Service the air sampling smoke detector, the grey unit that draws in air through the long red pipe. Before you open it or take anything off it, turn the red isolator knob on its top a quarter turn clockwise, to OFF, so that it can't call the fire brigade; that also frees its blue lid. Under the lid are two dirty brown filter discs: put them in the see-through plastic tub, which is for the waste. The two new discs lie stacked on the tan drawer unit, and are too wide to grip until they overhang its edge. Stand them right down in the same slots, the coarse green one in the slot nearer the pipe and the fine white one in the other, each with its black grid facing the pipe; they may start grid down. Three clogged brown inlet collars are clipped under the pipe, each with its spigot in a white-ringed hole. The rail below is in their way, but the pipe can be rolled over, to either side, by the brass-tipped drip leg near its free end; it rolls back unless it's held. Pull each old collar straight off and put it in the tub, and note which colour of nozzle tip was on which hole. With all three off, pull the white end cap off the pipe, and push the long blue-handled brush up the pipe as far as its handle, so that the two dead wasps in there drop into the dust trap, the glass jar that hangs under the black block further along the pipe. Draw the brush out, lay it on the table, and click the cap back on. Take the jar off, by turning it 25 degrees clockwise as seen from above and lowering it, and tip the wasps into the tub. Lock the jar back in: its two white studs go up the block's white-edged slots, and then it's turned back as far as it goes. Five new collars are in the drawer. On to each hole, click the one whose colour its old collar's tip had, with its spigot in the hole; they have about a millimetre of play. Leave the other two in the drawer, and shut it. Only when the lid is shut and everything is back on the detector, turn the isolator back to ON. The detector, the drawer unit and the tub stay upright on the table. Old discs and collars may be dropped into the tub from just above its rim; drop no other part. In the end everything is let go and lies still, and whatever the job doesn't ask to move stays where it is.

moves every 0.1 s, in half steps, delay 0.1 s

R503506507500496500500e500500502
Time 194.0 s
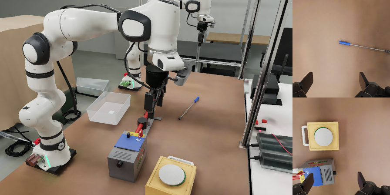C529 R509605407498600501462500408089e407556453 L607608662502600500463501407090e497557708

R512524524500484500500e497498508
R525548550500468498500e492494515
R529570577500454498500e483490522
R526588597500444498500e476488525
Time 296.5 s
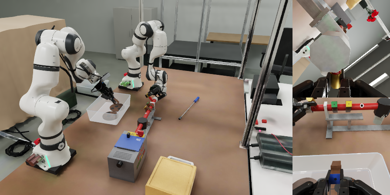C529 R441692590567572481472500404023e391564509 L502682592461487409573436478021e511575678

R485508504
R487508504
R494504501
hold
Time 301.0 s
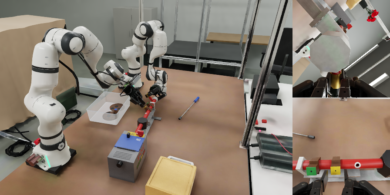C529 R498688561567572480471500404038e404561496 L502682592461487409573436478021e511575678

R521520497
R521520495
R515514496
R506504501
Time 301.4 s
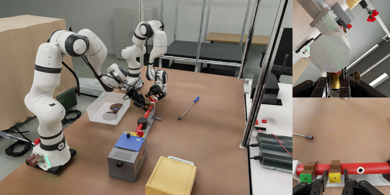C529 R502692560567572480471500404038e407563499 L502682592461487409573436478021e511575678

R500498502500500498462
R498498502500500500462
R500498500500500500465
R500500500500500500475
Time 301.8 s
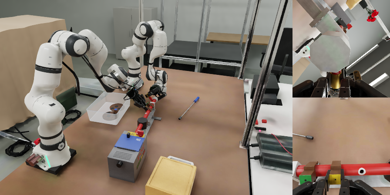C529 R502692561567572480471500404024e407563499 L502682592461487409573436478021e511575678

R491490503500500500477
R481480505500500500477
R475472506500500500477
R472470508
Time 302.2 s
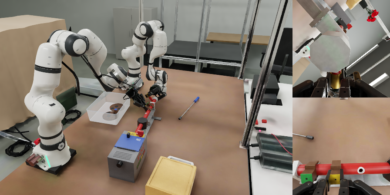C529 R500690561567572480471501404023e406562498 L502682592461487409573436478021e511575678

R468466509
R464466509
R475476504
R492494499
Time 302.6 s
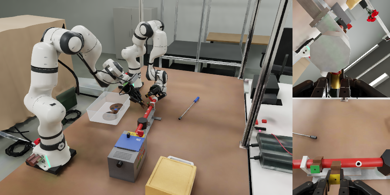C529 R493682564567571481471501404023e402559495 L502682592461487409573436478021e511575678

R505508497
R502504500
hold
hold
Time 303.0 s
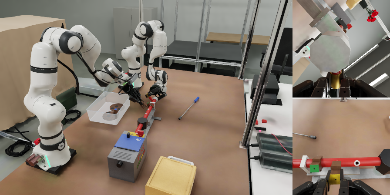C529 R493682563567572480471500404023e401559495 L502682592461487409573436478021e511575678

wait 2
R481500517
R460502536
R449502545
R453502541
R458502538
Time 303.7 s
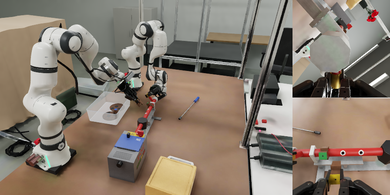C529 R484682571567572481472501404023e399559497 L502682592461487409573436478021e511575678

R455504540
R453504541
R455504542
R455502540
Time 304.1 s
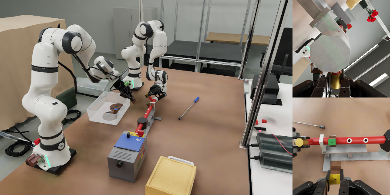C529 R474683580567572481472501404023e397561501 L502682592461487409573436478021e511575678

R453502539
R452506537
R450510537
R448514533
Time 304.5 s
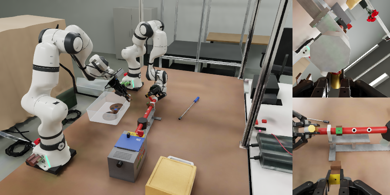C529 R464684588567572481472501404023e396563505 L502682592461487409573436478021e511575678

R449514529
R448518524
R448522522
R470516512
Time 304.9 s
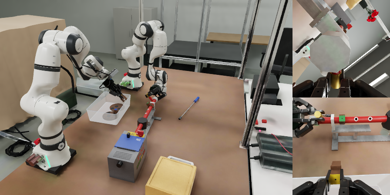C529 R453687594567572481472501404023e394565509 L502682592461487409573436478021e511575678

R474514508
R472514508
R462518510
R479510505
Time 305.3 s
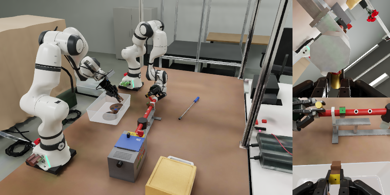C529 R446690596567572481472500404023e393566512 L502682592461487409573436478021e511575678

R489506504
R487508504
R481512505
R483510505
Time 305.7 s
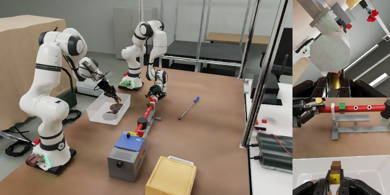C529 R443692597567572481472501404023e392567513 L502682592461487409573436478021e511575678

R487506504
R487506504
R487508504
R490508502
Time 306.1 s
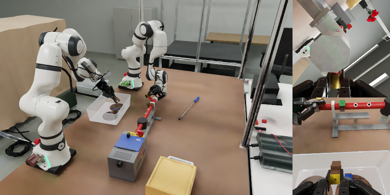C529 R441693598567572481472501404023e392568514 L502682592461487409573436478021e511575678

R494504501
hold
hold
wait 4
R500500500500500500515
